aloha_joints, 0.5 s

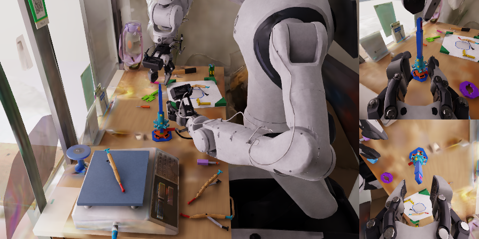R joints 25 -63 -20 -102 11 2 62, 395 -21 262, 11 24 -97, 94 -33 2, 47. L joints 84 -35 -43 -115 57 -6 15, 337 66 210, 57 -82 -9, -82 -57 0, 29. Camera 245 1013 825, 6 -81 -58, -100 -7 0
[1.463, -0.609, -0.758, -2.010, 1.003, -0.097, 0.270, 0.24, 0.443, -1.106, -0.356, -1.784, 0.186, 0.034, 1.088, 0.39]

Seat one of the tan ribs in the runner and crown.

[1.463, -0.609, -0.758, -2.010, 1.003, -0.097, 0.270, 0.24, 0.533, -1.054, -0.300, -1.816, 0.261, 0.010, 1.178, 0.40]
